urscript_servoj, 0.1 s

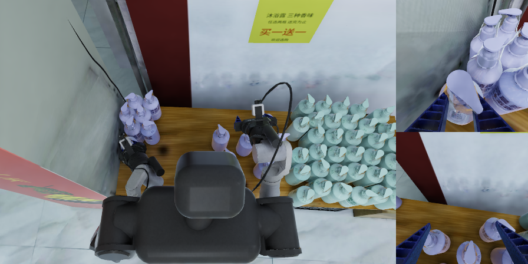R joints -11 -8 -7 -137 -15 88 -92, 438 -224 354, 79 12 -60, 15 -99 -1, 103. L joints 7 20 -24 -112 -43 65 16, 375 322 187, 72 47 -51, 55 -84 -1, 33. Camera -40 3 1474, 34 -1 -94, -1 -100 0
servoj([-0.1887, -0.1417, -0.1200, -2.3992, -0.2611, 1.5307, -1.6054]) # right
rq_move(0) # right
servoj([0.1227, 0.3467, -0.4212, -1.9501, -0.7459, 1.1317, 0.2807]) # left
rq_move(173) # left

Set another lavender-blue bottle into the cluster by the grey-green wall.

servoj([0.1014, 0.3372, -0.4063, -1.9323, -0.7605, 1.1417, 0.2709]) # left
rq_move(255) # left
